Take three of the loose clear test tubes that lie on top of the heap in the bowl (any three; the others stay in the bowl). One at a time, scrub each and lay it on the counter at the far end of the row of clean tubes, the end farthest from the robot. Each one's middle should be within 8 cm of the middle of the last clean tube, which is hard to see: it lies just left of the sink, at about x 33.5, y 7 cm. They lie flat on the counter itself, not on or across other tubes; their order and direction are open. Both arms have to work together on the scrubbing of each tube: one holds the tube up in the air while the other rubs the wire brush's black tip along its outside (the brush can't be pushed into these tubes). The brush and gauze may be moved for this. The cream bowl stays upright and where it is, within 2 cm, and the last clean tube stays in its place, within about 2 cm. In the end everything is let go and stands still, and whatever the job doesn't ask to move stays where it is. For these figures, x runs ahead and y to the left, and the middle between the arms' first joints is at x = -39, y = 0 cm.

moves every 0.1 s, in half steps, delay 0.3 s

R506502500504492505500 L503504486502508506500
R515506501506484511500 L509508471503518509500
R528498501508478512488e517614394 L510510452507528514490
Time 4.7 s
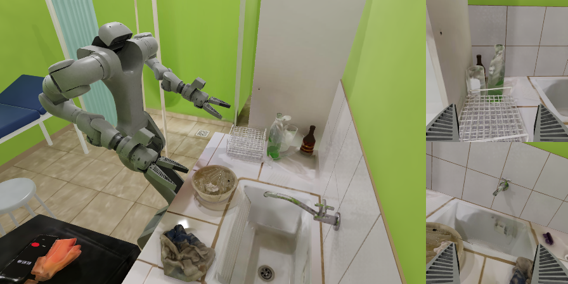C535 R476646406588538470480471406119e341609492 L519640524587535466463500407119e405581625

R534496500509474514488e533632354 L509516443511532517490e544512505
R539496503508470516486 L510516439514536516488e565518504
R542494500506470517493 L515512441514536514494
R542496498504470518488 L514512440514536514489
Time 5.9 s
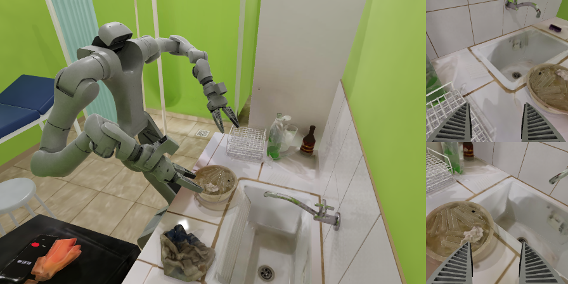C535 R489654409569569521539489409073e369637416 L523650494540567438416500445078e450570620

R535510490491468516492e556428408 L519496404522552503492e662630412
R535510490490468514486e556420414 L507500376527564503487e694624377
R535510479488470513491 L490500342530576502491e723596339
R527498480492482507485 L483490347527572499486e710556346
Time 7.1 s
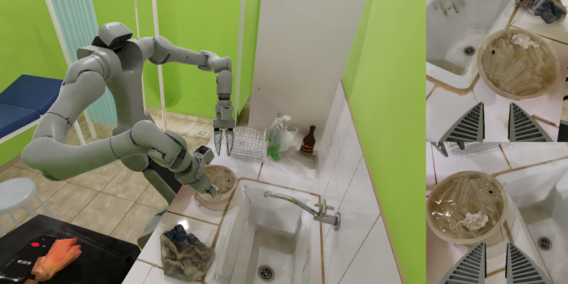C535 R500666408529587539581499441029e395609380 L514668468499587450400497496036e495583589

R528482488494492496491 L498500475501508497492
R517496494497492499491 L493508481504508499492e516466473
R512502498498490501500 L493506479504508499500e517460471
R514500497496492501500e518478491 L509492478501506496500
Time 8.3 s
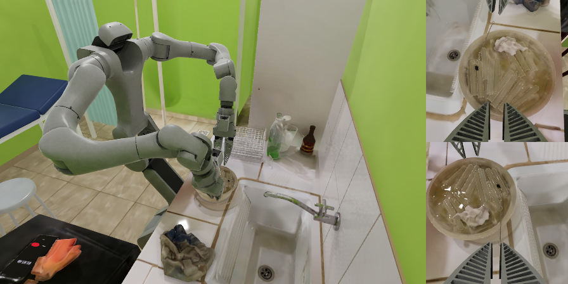C535 R504671409516591538591502459012e407601377 L511671457493591459401500517020e506570569

Le501490497
L505496496
hold
hold
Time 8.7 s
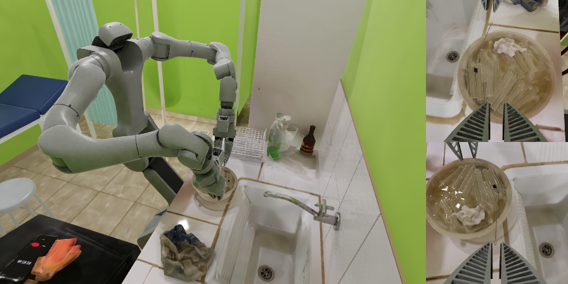C535 R506670408517591537591500459012e408600376 L511671457492591460402500518020e507569568

hold
hold
hold
hold
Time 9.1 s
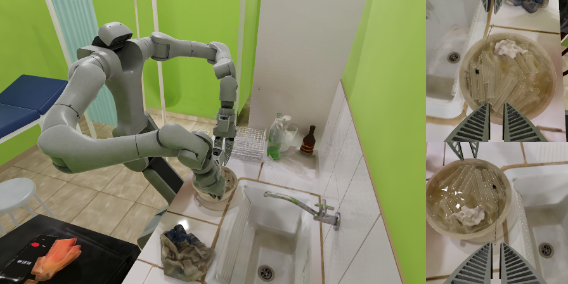C535 R506670408517591538591500459012e408599376 L511671456492591459402500518020e507568568

hold
R503506508 L498514494502500499500
R505514513 L498526488504500499500
R504518518 L493528486
R502520516e508490497 L494526489
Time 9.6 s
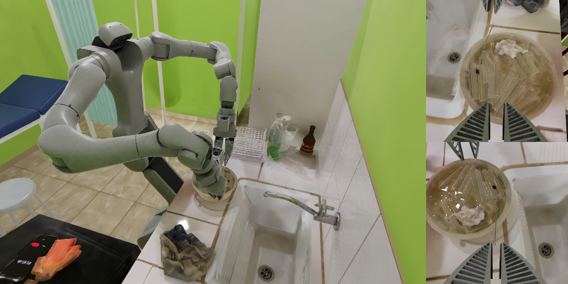C535 R506670408517591538591500459012e408600376 L512671456493591459402500518020e507568567

R501524515e507486495 L496518489e506490476
R511506507 L494510483e507484472
R508506506 L501492472
R503514508 L497496474
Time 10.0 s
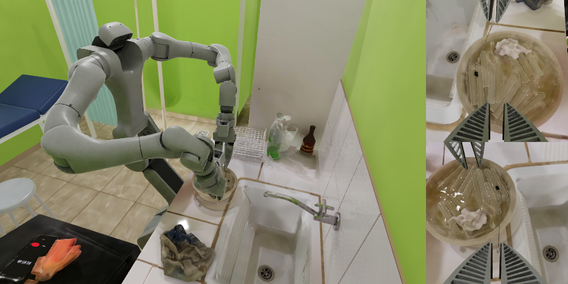C535 R506675412516591538591501459012e408600377 L511676454493592461402500518020e508570563

R499518504 L492500477
R497520503e503492497 L491500480500498500500
R496522501e502488495 L492504488503496501500e502492482
R507506495 L490508497503494501500e502490487
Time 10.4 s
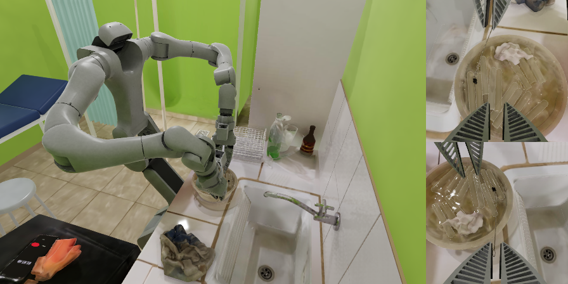C535 R508676412517591538591500458012e409599376 L511676449493592460402501518020e509568559

R507502495 L497502497
L493502498500496500500
R501500502500498500488 L492502501500498500480
R499500503500498500488 L494502502500500500480
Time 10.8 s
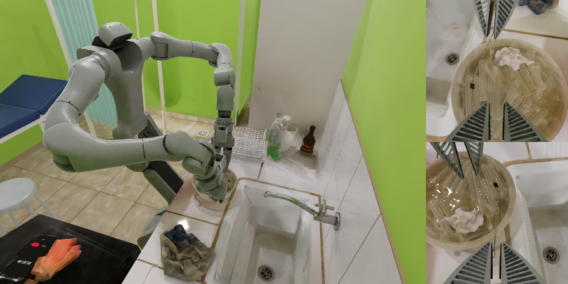C535 R508679412517591538591500459012e409598376 L510677447495592461401500515020e509568556

L495502504501500502492
L497502503501500502492
L496502501501500502492
R499476498 L499482503
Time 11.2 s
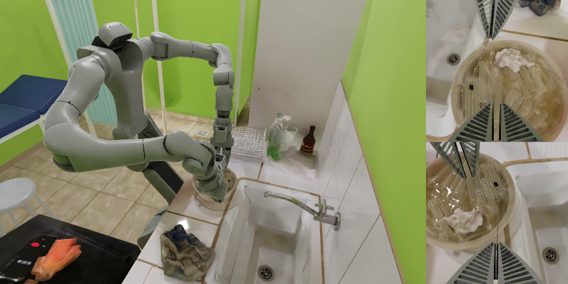C535 R508680412517591538591500459002e409598376 L509677447495592460401501513009e509568556

R501452496500496500499 L499460503
R510442480500484500499e525468493 L510444509492506501492e494454536
R516448469499472498499e539466497 L521442516483510500492e488456568
R529456462499470496499 L533450516478508499492
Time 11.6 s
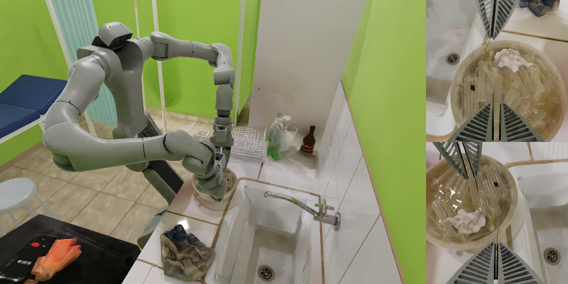C535 R507677413516591538592501460002e410597376 L509675447495592461401500513009e509567558

R525470470499474496499 L526468514482508502492
R516486479499478498499 L517482513484506504492
R518478485501486496499 L513486508488504502492
R521474486501488496499 L504494505
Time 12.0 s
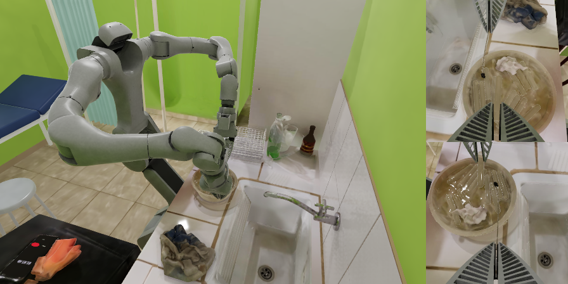C535 R508670408508591540597502477002e415592375 L512666450491587452402500519009e507562567

R513484489499490498499
R517482488499490498499
R512484492501490497499
R514484491501490497499
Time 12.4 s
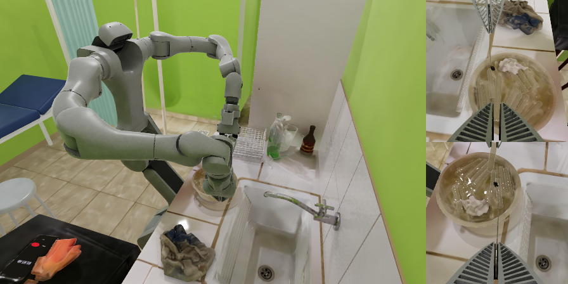C535 R509669404504591541599501487002e420587375 L514664452489584447402500521009e505562573

R513486493501492497499
R513486493499494498499
R508490499
R507492502
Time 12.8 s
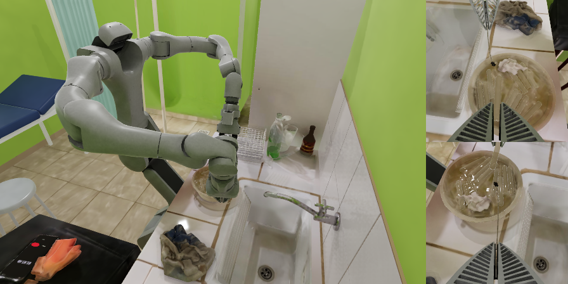C535 R511667402501591541600501495002e424582376 L514664451488584447402500521009e505562573

R503496503
hold
hold
hold
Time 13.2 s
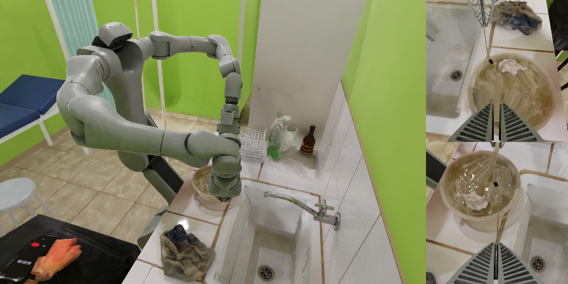C535 R511666402501591540600501496002e426581376 L514664451488584447402500521009e505562573

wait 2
R501512525
R502524552
R495518557
R485508548
R494500543e496478495
R507496544e508474499
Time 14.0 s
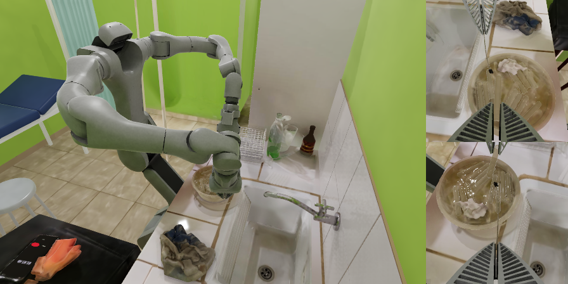C535 R512668408501591541600500496002e426580376 L514664451488584447402500521009e505562573

R524484542
R522488543
R505494507
R492494473
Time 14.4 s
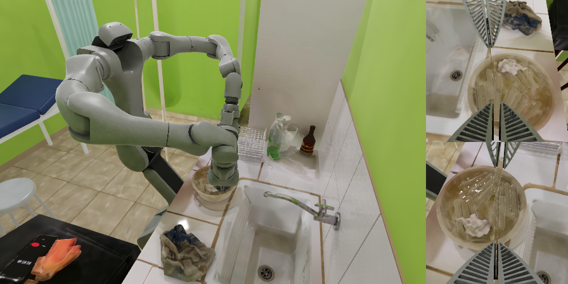C535 R511669417500591541600501496002e426578376 L514664451488584447402500521009e505562573

R487494452
R485498446e480484490
R493498475e492478494
R515486507
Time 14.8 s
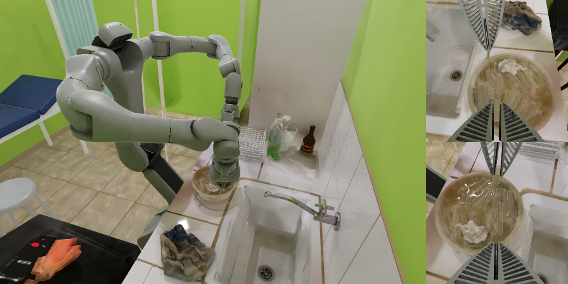C535 R511667418501591541600501496002e426577376 L514664451488584447402500521009e505562573

R521488535
R516496545
R514496540
R513494529
